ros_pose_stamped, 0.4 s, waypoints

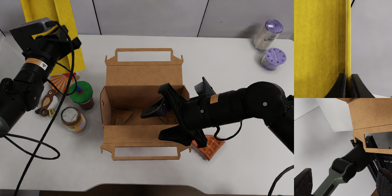R 183 -19 334, 0 78 -62, -46 -55 -69, 62. L 439 222 320, 95 -18 -25, -7 -92 39, 5. Camera 10 5 863, 40 -1 -91, 0 -100 1
right_pose: {position: {x: 0.1831, y: -0.0185, z: 0.3340}, orientation: {x: -0.875, y: 0.215, z: 0.102, w: 0.422}}
right_gripper: {position: 0.0623}
left_pose: {position: {x: 0.4389, y: 0.2224, z: 0.3199}, orientation: {x: 0.786, y: 0.091, z: 0.583, w: 0.183}}
left_gripper: {position: 0.0048}

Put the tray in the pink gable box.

right_pose: {position: {x: 0.2085, y: -0.0101, z: 0.3934}, orientation: {x: -0.776, y: 0.298, z: 0.189, w: 0.523}}
right_gripper: {position: 0.0778}
left_pose: {position: {x: 0.3636, y: 0.1705, z: 0.3812}, orientation: {x: 0.693, y: 0.087, z: 0.625, w: 0.349}}
left_gripper: {position: 0.0000}
